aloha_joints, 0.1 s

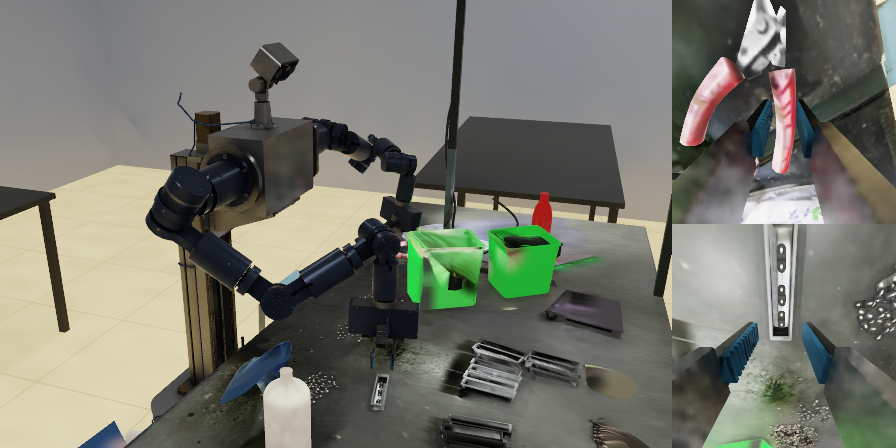R joints 144 -101 56 67 24 -117 -62, 515 -252 70, -1 1 -100, -97 -23 1, 40. L joints -85 -23 117 -138 -60 90 69, 296 498 58, -16 -5 -99, -84 53 11, 21. Torso joints 527. Base. Camera 935 -1522 911, -37 86 -34, 92 39 0
[-1.480, -0.401, 2.044, -2.400, -1.044, 1.577, 1.202, 0.23, 2.511, -1.769, 0.972, 1.178, 0.425, -2.045, -1.082, 0.44, 0.527, 0.000, 0.000, 0.000]

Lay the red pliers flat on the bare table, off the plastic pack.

[-1.553, -0.467, 2.183, -2.410, -0.968, 1.553, 1.235, 0.00, 2.511, -1.769, 0.972, 1.178, 0.425, -2.044, -1.082, 0.43, 0.527, 0.000, 0.000, -0.001]
